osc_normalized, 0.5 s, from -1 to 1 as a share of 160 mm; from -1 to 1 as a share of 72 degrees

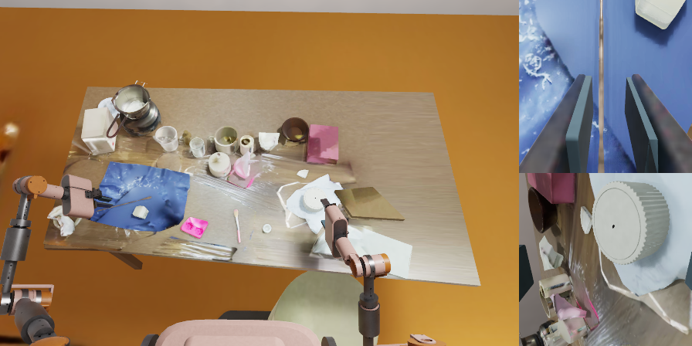R 483 -262 118, 77 14 -62, -61 -11 -79, 78. L 529 513 61, 15 -54 -83, -96 -29 1, 16. Camera 56 -34 1289, 44 0 -90, 1 -100 1

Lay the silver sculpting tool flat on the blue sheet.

[0.000, 0.000, 0.000, 0.000, 0.000, 0.000, -1.00, -0.013, 0.061, 0.196, 0.000, 0.000, 0.000, 0.60]
